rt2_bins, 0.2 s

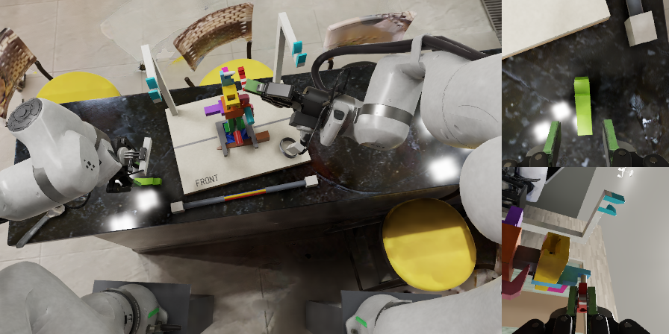R 483 27 256, 21 96 17, -32 -9 94, 7. L 334 315 68, 1 -23 -97, -100 0 -1, 38. Camera 75 5 917, 32 2 -95, 4 -100 -1

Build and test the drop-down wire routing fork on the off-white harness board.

0 128 128 128 128 128 128 255 128 128 128 128 128 129 139
